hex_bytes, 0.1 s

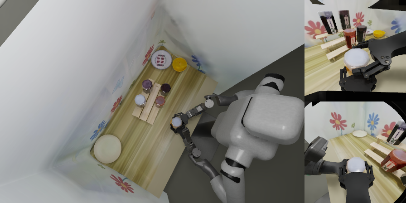R 173 1119 76, -81 38 -46, -49 0 87, 71. L 174 1174 76, -45 35 82, 88 1 48, 70. Camera 1259, 0 98 20, 100 0 0

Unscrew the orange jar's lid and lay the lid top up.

7FB80280185F7FE7DA95E8007FF8007AF7F4805964
